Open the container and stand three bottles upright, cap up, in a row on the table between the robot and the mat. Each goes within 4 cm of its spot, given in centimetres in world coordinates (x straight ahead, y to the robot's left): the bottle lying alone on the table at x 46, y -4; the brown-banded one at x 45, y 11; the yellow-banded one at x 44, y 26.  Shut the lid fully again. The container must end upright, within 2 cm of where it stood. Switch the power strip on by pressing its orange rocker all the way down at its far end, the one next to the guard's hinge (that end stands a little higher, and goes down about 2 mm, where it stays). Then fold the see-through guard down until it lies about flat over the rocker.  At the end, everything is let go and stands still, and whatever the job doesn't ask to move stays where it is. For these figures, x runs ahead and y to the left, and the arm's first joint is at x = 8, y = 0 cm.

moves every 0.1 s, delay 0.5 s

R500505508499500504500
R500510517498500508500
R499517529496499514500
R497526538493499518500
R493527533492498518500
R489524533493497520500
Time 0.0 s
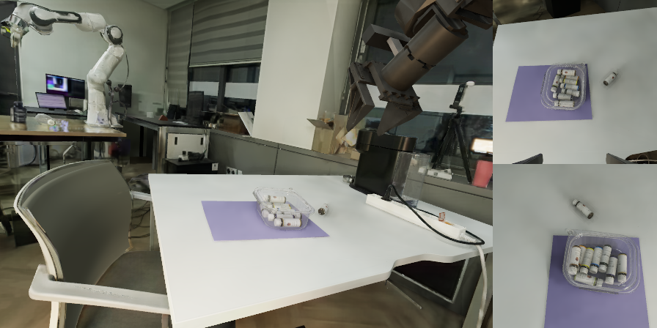C511 R561499375478566572597505525075

R488519535495496522500
R490515533496497520500
R491518535495498521500
R490520535494497522500
R491517531495498520500
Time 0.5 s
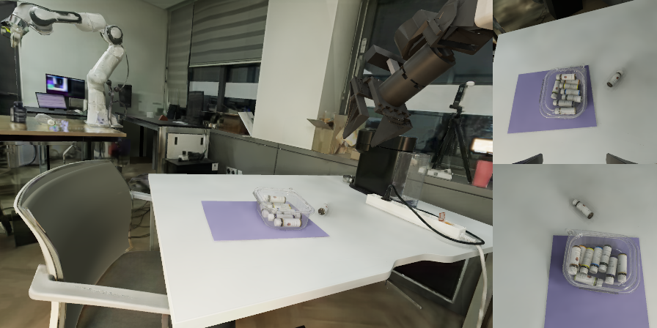C511 R564506385471566569596519521075

R493520533495498521500
R493521533494498522500
R493517531495498520500
R495520533494498521500
R494521533493498522500
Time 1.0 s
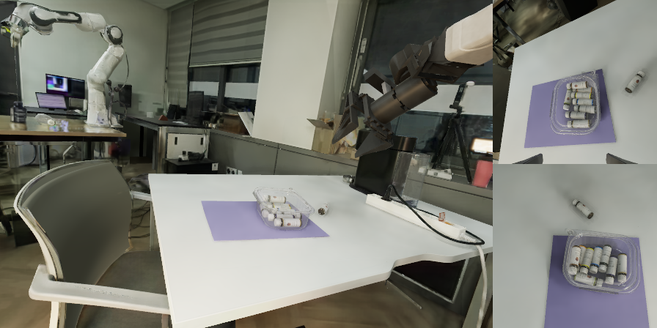C511 R563512398457561566589541520075

R495518530494498520500
R496521530493499521500
R496523530492498522500
R496520528493499520500
R497523529492499521500
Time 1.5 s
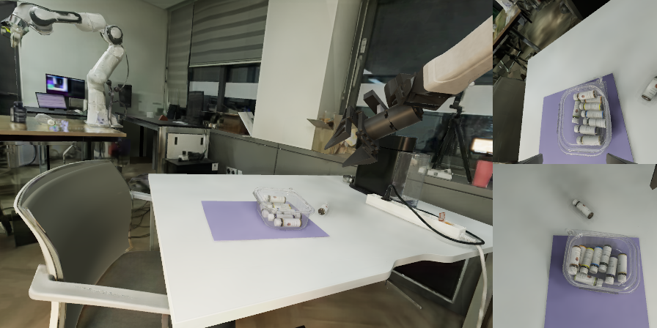C511 R563519411444554563578560518075

R498525530491498522500
R498521527493498520500
R499525528492498521500
R499527527490498522500
R499523526492498519500
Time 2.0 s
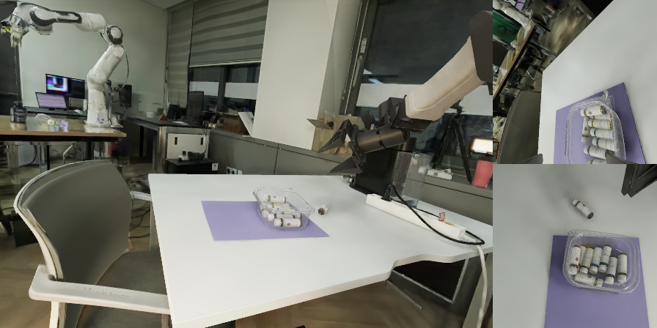C511 R563525425434543561563576514075

R499527526491499520500
R499528525490498521500
R500524521491498518500
R499528516491498516500
R498528512491498515500
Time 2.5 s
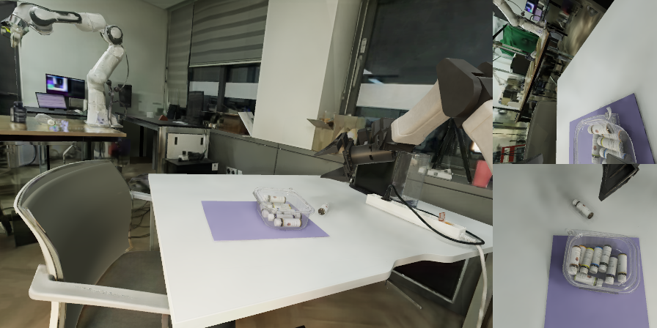C511 R563532438425530559545589511075

R498525510493499512500
R495527505493499509500
R492528501492498507500
R491528501494498505500
R493527499494498504500
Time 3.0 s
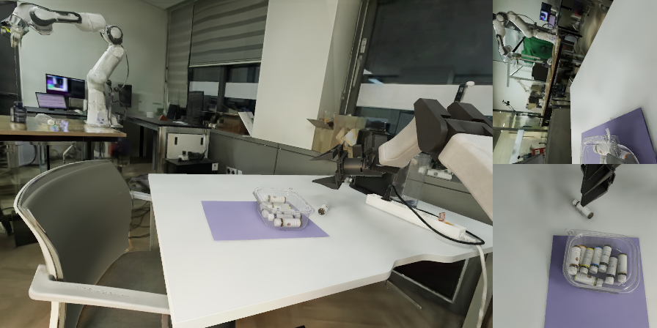C511 R562538449420518557527596507075

R492528497494498503500
R490529496494498503500
R489530496494498503500
R488531496494498502500
R488532497494498502500
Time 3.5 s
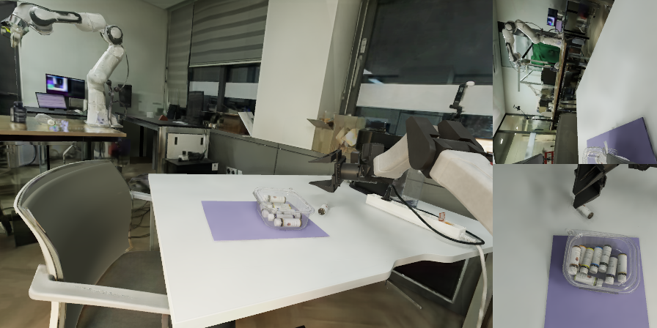C511 R563541454420513558520598505075

R491531497494499502500
R494528497494499502500
R496526497494499502500
R496526497494499502500
R496526497494499502500
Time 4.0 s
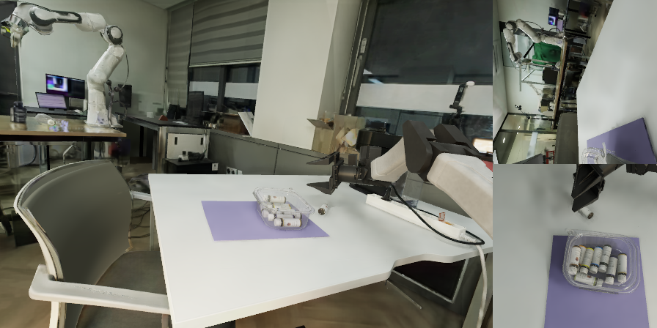C511 R561542454419512558519598505075

R497527496493499502500
R497525495493499501500
R497517496495499501500
R497506497
R498499498
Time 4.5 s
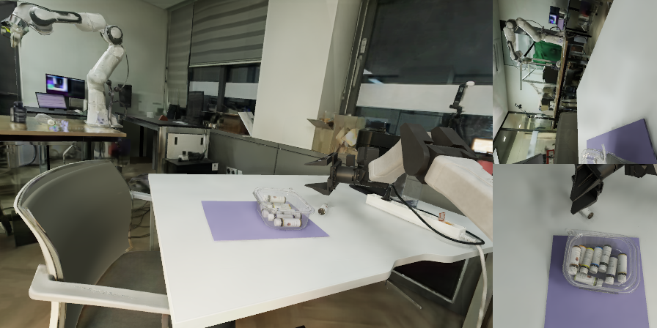C511 R560543454419512557518598506075

R499498498
R500498499
hold
R500498499
hold
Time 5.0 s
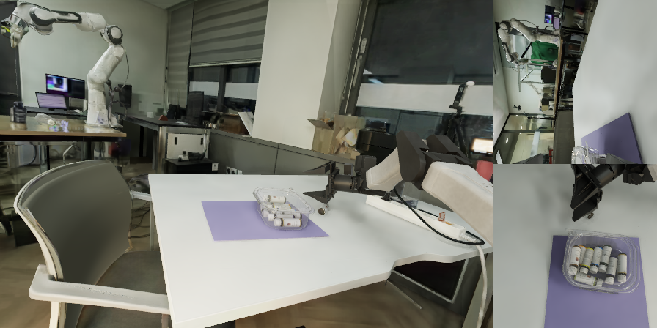C511 R559550453419513557517599501075

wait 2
R501498500
R501498500
R501498500
R496497502497502502500
R491497504493503504500
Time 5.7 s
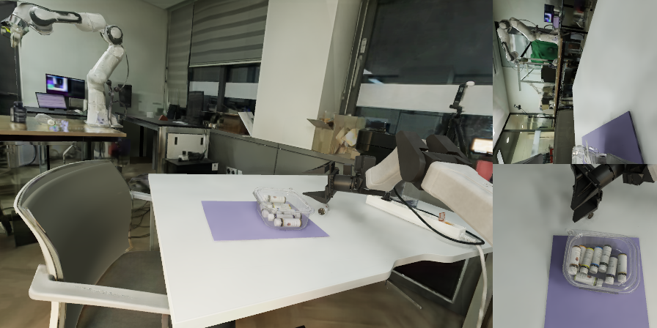C511 R558551453418514556517599500075

R484496506490504506500
R479495508489506507500
R479496510491507505500
R482498511493508504500
R489499511495508502500
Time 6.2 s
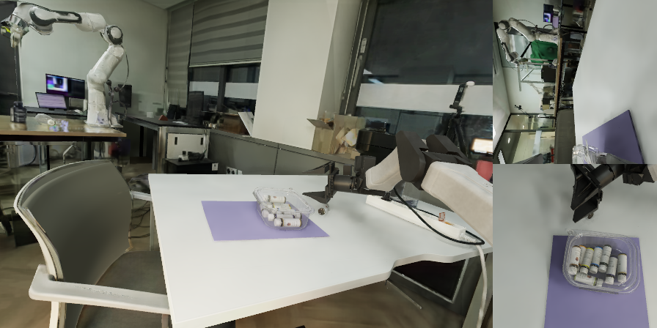C511 R558551453418514556515599498075

R494499512497508501500
R496499509499506501500
R497499508500505500500
R497488506503503500500
R496477505506501500500
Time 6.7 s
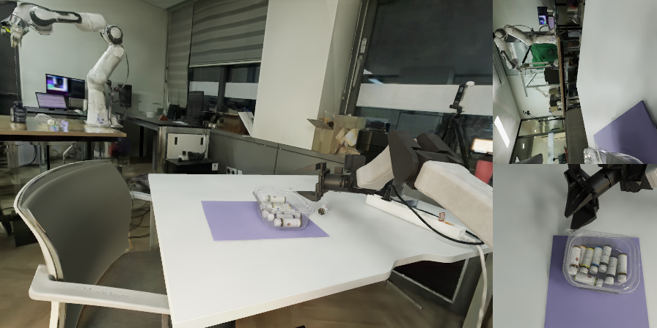C511 R550550454418515555508599486075

R494466502510499500500
R492454499513497501500
R484442493514494501500
R477431487515492502500
R470428482511493502500
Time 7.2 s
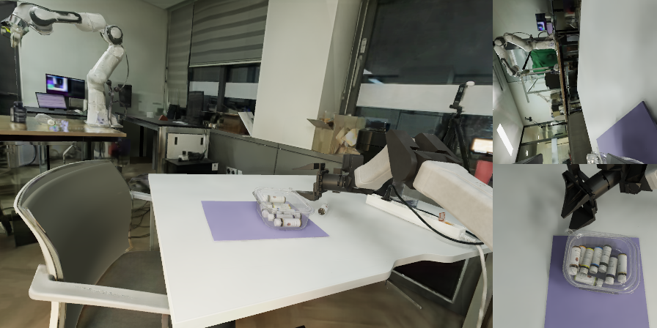C511 R549550455420516557506598482075

R467431480506495502500
R465441480501500500500
R465451481496506499500
R476467489495508498500
R476474494494511497500
R475478498493512497500
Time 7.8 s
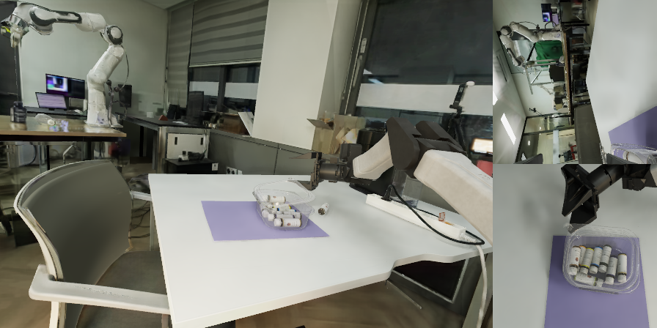C511 R543538451416512553506599487075

R480483498493512497500
R475482497494510497500
R469481496495508497500
R474483497496507497500
R472484496497506497500
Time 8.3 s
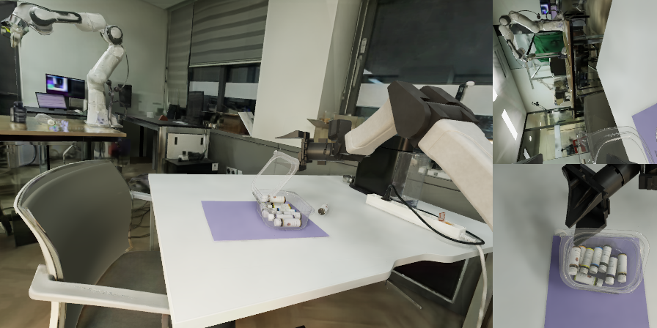C511 R528524443415515551507598482075

R474483497498506498500
R476481498500507498500
R485477501502506499500
R488475502503506499500
R491475502504506499500
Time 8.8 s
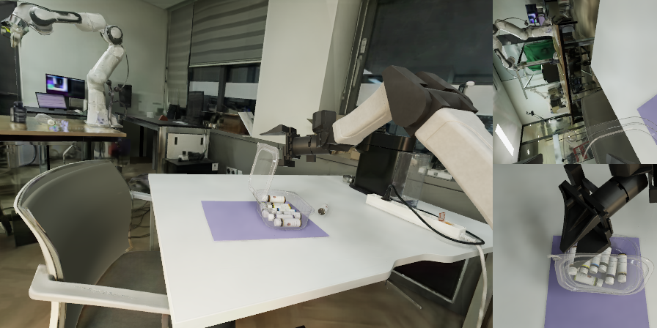C511 R515523440418523553509596473075

R491474503504506500500
R492473503505506500500
R492473502505505500500
R492474501505504500500
R494474502505504500500
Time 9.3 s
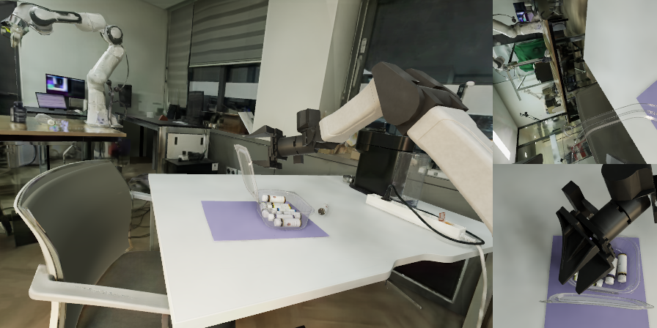C511 R505526436419528552512594467075

R495475502505505500500
R495474503505505500500
R497474503505505500500
R499474504505504501500
R502474505505504501500
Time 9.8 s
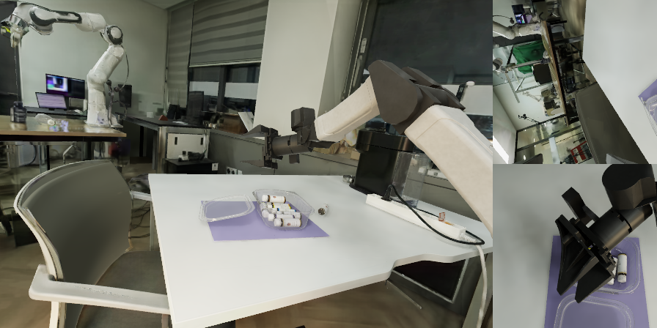C511 R501526435420529552512593466075

R503474505505504501500
R503474505505504500500
R503474505505504500500
R503475505505504501500
R502481504505503501500
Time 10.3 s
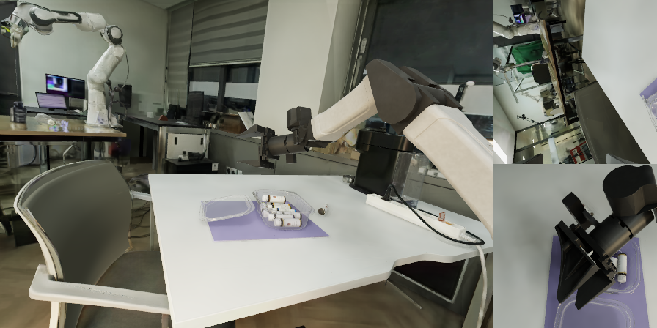C511 R499526434420530552513593466075

R501491503503502500500
hold
R500505501
R499505500
R499505500
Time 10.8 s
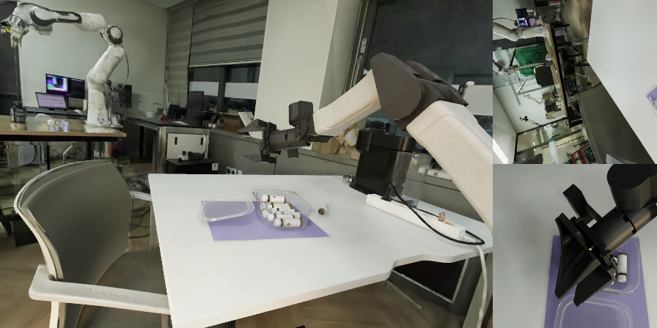C511 R499521435422528555511594468075

R499505500
R499505500
R499505500
R499505500
R499505500
R499505500
R499506500
R499506500
R501508500501497497472
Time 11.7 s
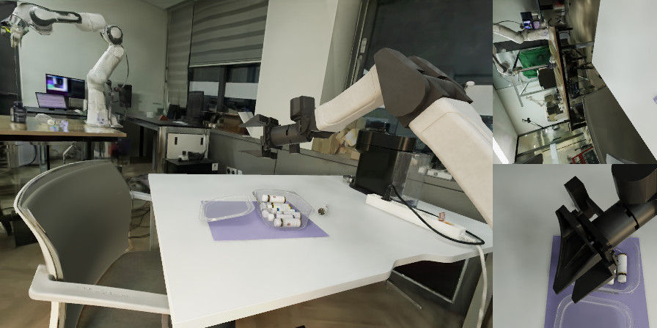C511 R500518436423527557511595470075

R503510500504495494472
R506513500508492489486
R509516499510489485508
R510522496511487483500
R513527495510486481500
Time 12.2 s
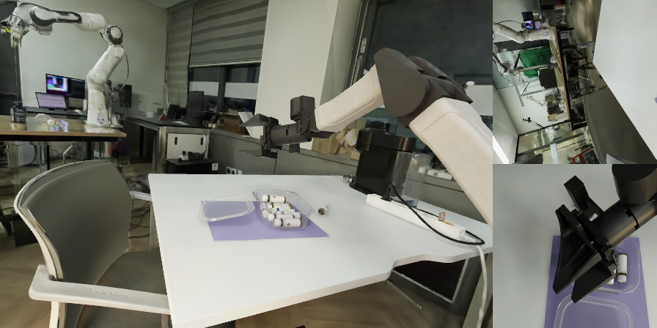C511 R500518436423526558511595471068

R516532495509486480500
R518533496509486479500
R518533494509485479500
R517532493509485479500
R517531492509485479500
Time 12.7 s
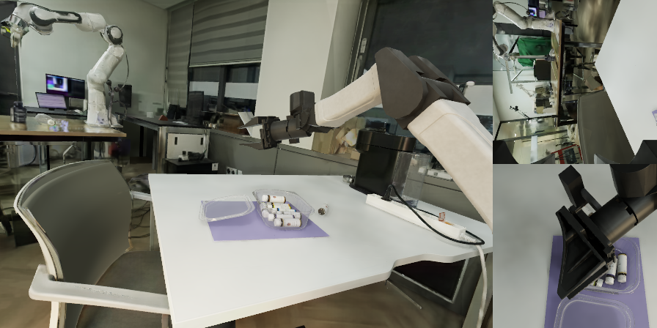C511 R499516436421527555525596489046

R517531491509485479500
R518531491509485480500
R519531492509485480500
R519531493509485480500
R520531493509485480500
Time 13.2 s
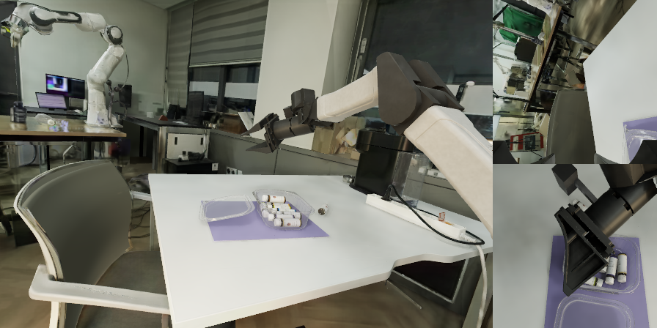C511 R503520436421535550547587512046

R520530493509486479500
R521530493509486479500
R521524494510487479500
R521520495512488479500
R521517495513488479500
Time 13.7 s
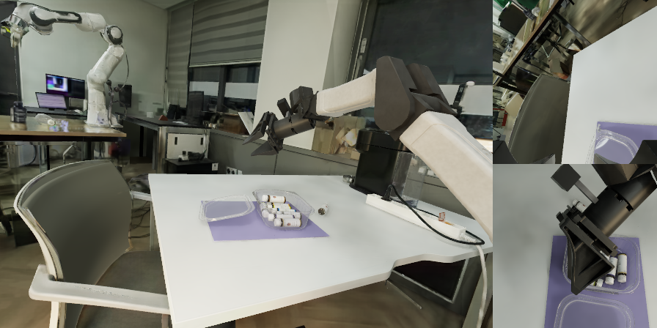C511 R505524435423544545561570537046

R520514495513488479500
R521512495514489479500
R521511495514489479500
R519511494514488479500
R517506492515488479500
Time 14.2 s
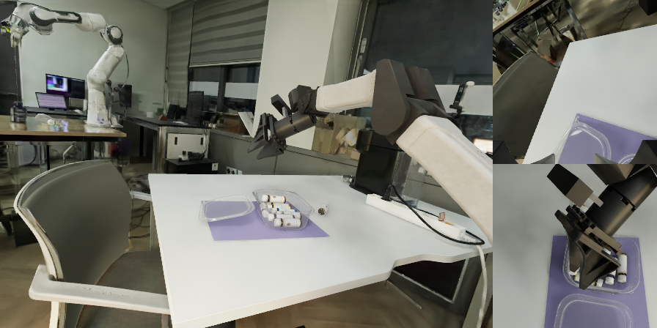C511 R509528434426553542566546559046

R516499492516487479500
R516494493517487480500
R516489497519487481500
R517489499519488481500
R517489502521488482500
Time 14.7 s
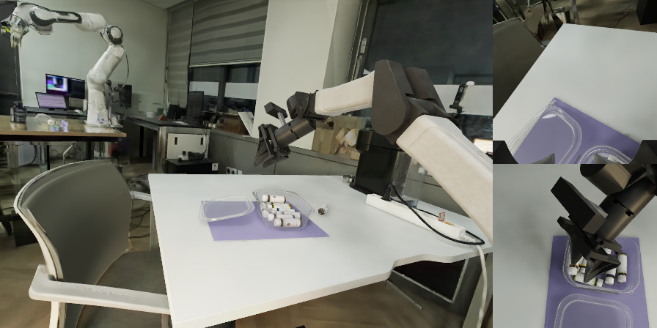C511 R514537434434562542565519574046

R515489504521487482500
R515489504521487482500
R513488505522487482500
R514488505522487482500
R513486505522487482500
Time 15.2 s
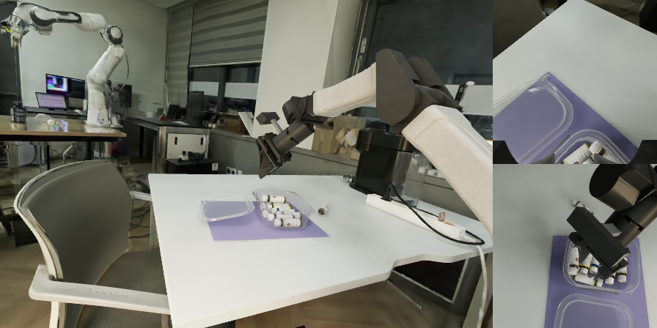C511 R518543430443571542553492585046

R513485507523487482500
R513485507523487483500
R513486507522487483500
R513486508522487483500
R511490508519489484500
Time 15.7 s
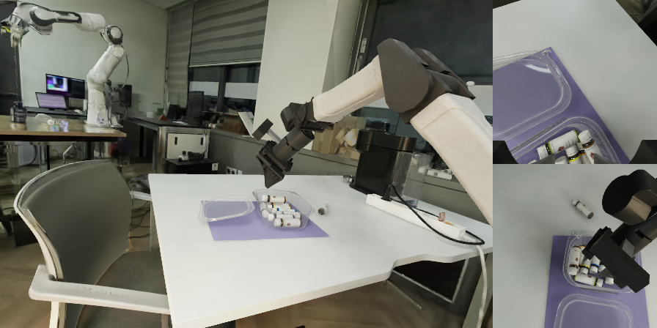C511 R523549428451574546533467588046

R509493507516491487500
R506494507513493490500
R505494506510494492500
R504492505508496495500
R502494505505498497500
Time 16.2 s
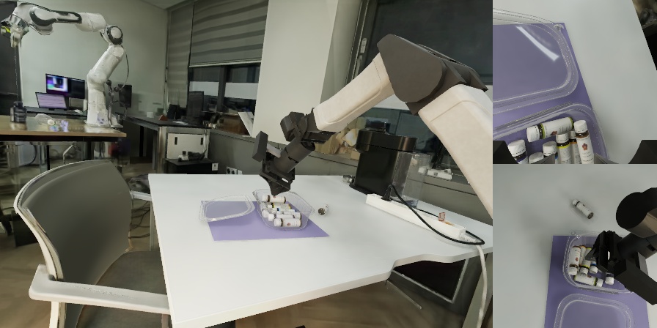C511 R527554427459574553508445583046

R502499504503499498500
R502502504502499498500
R501505505
R501508506
R501510506
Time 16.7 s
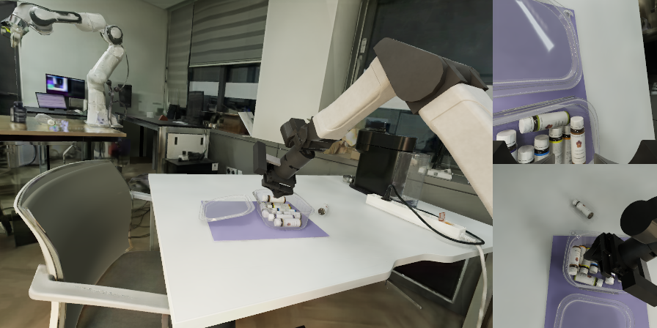C511 R529556429462572558495436577046

R501510505
R501507505
R501504505
R501503505
R502503504
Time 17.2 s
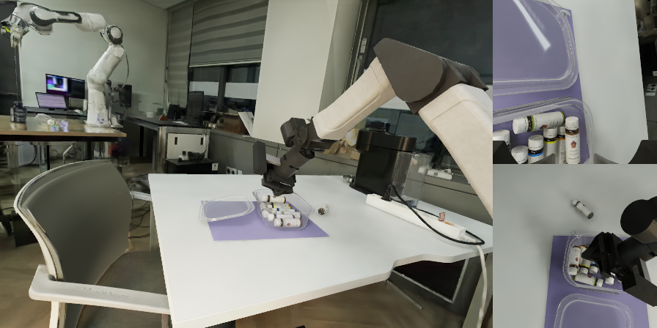C511 R529556430462571560494434575046

R502504503
R502504501
R502502501
hold
hold
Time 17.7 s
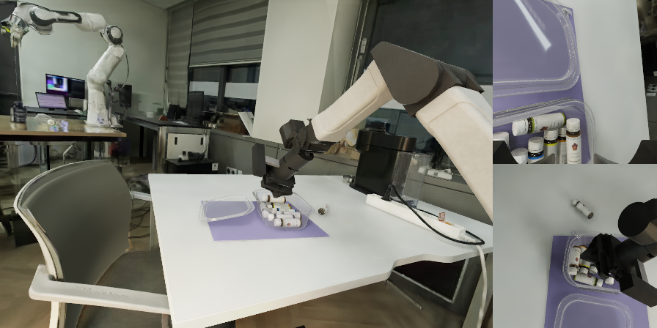C511 R528557431462571559494434575046

hold
R500504502500500499487
R499507504500500499487
R499512507
R500515507500499499505
R500514506
R499510506
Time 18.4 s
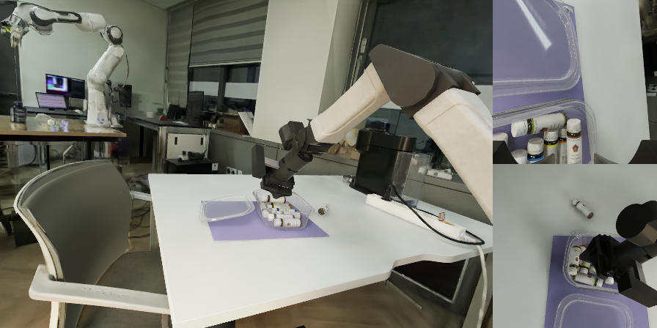C511 R528558431462571559493434575042

R498506508
R497502509
R498502509
R498504508
R499505507
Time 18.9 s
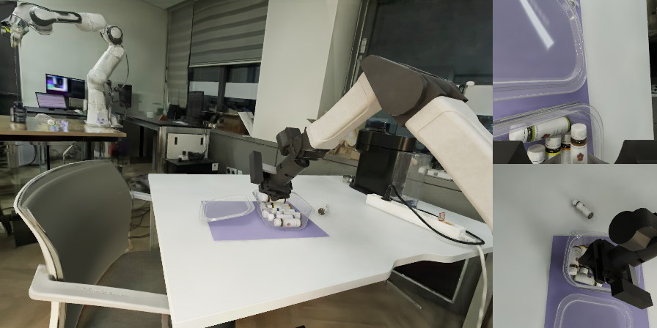C511 R528563433463572559491435575032

R500504504
R501502502
hold
hold
hold
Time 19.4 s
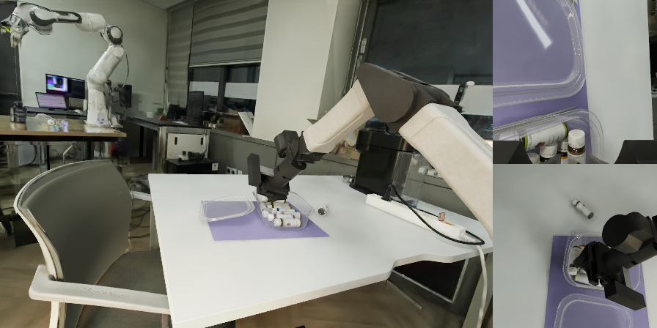C511 R527564436463572559491434574032

hold
hold
hold
hold
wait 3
R498505500499499499500
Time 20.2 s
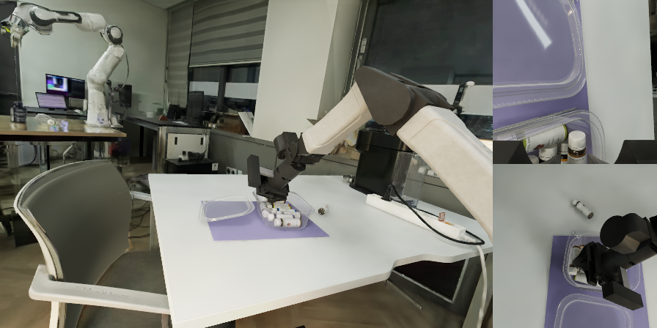C511 R527565437463572559491434574032

R498508500
R499510499
R499511499
R497509501
R498502503
R499498502500500500500
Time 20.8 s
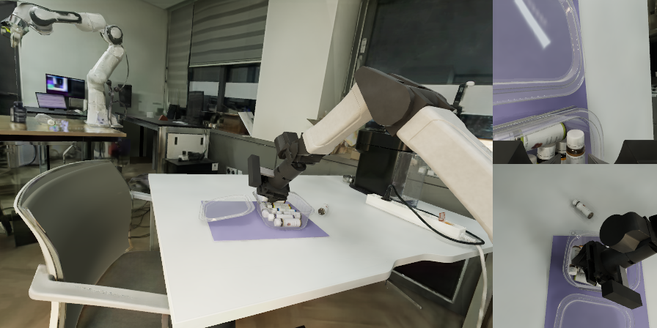C511 R527565438463571560491433574032

R500497500
hold
hold
hold
hold
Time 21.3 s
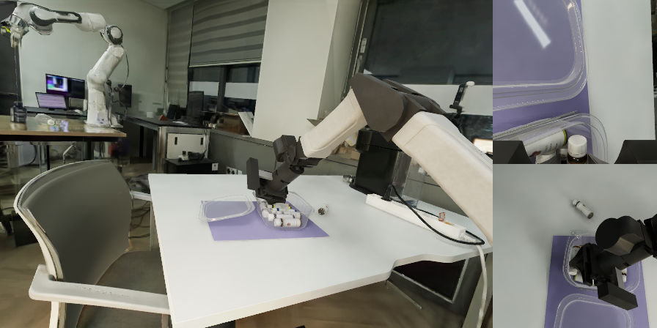C511 R527567439463571560491433574032

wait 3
R500499499499500500495
R500499499499500500495
R500500498499500500494
R501501498499500500494
R501502498499500500494
R500501498499500500494
R500501498499500500495
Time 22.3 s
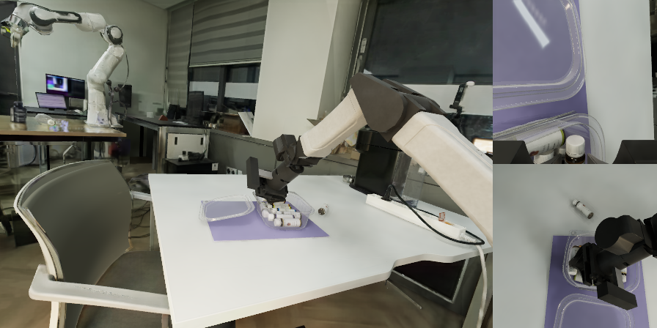C511 R527567439463571560491433574027

R501501498499500500495
R500501498499500500507
hold
hold
hold
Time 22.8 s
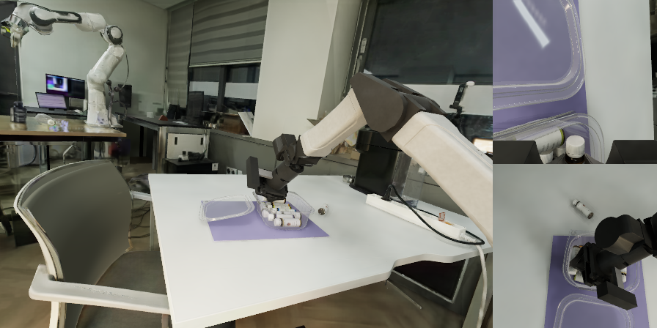C511 R527567439463571560491433574021

R499487501502500501505
R498473504504500502500
R498462503504500502500
R498451503505500502500
R499437500504500502500
R498424499504500502500
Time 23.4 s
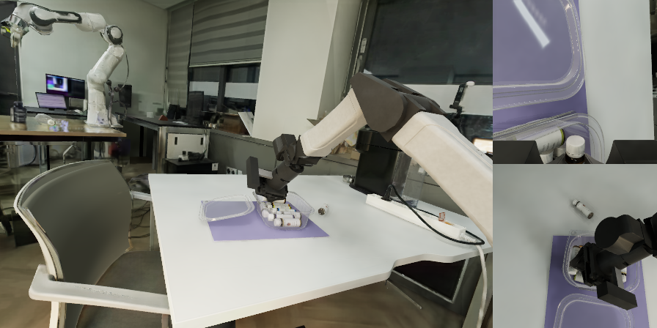C511 R527567439463571560491433574021

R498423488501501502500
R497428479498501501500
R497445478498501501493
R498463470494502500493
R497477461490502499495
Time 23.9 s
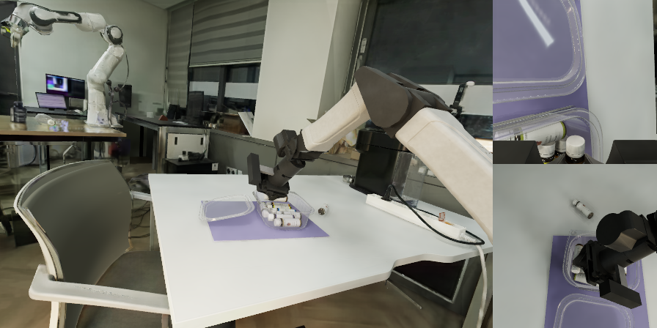C511 R528563437464574557490436576021

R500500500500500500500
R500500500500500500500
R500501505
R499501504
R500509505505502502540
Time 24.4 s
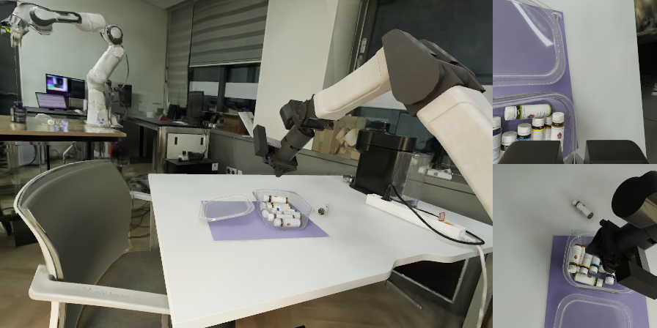C511 R529545431465577554491440579001

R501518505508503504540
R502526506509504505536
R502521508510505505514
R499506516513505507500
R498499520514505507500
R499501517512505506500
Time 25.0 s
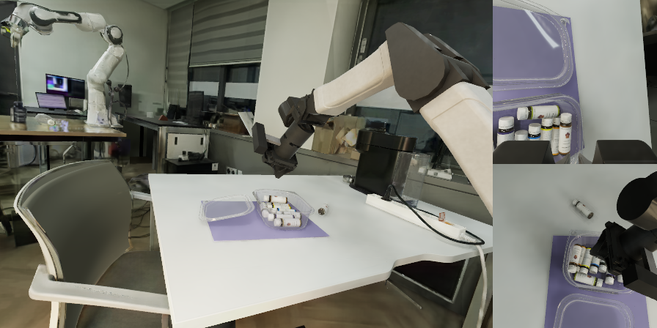C511 R528546428465578552490442581021

R500504515509504504500
R500507513506504503500
R501510513505503502500
R502515512503503501500
R502515513503503500500
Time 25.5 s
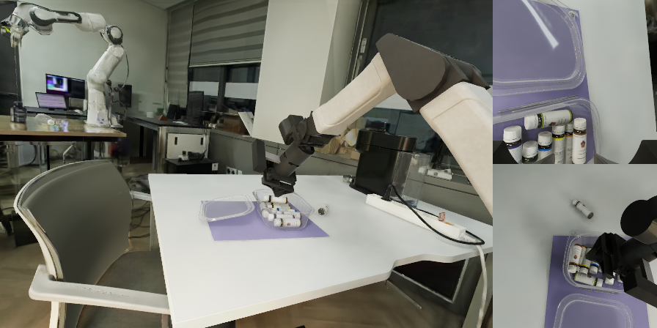C511 R529555428464574556494438578046

R501510512503503501500
R500502513504503501500
R499496513505503502500
R499494513506503502500
R500497511505503501500
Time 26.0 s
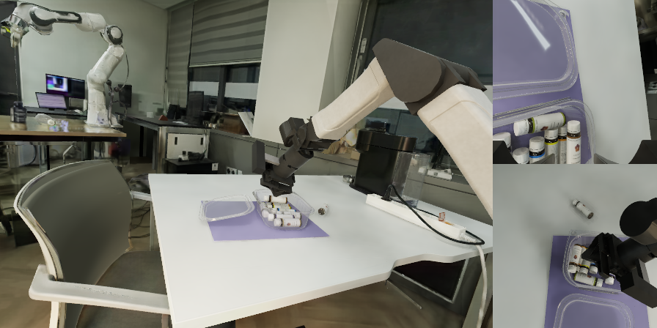C511 R528556430463571559496435576046

R500498511505503501500
R500498510504502501500
R500499507503502501500
R500499504
R501498502
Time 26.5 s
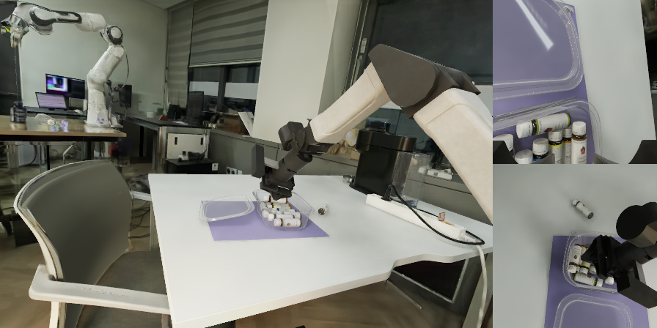C511 R529558430463572559496436576046

R500499501
hold
hold
hold
R501505500499499500488
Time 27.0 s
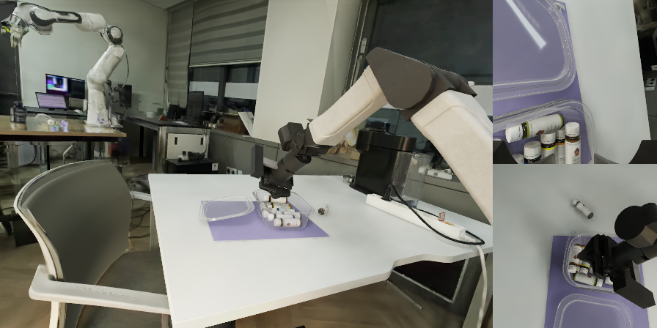C511 R528558433464569562499433574046

R501509502499498499488
R501514504498497499500
R500516504498497499500
R499514503498496500500
R498511502498496500500
R496507504499495500500
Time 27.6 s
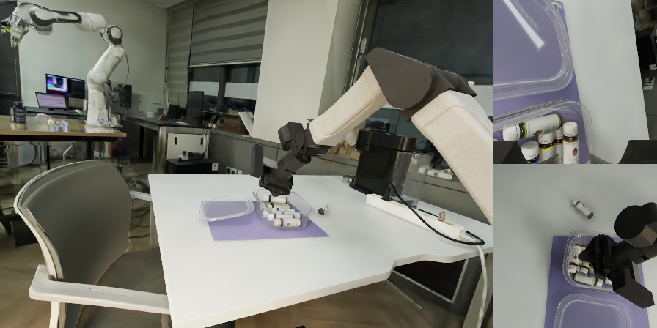C511 R529558433464569563499432574033

R494505504500495500500
R493506503499495500500
R493508502499495500500
R493508501498495500500
R494507498498495500500
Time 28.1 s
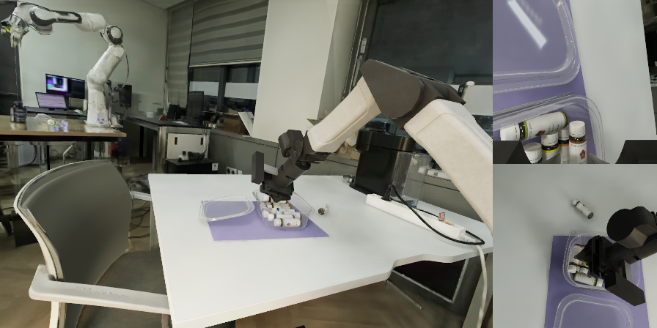C511 R531563436465570562500434575033

R495505497498495500500
R495503496498495500500
R495503496498495500500
R495503496498495500500
R496504496498496500500
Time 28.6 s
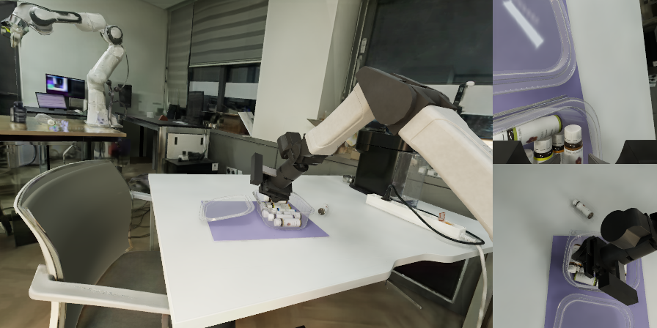C511 R530565439465570563500433574033

R497504496498497500500
R499504496
R500504496
R501503497
R502503498
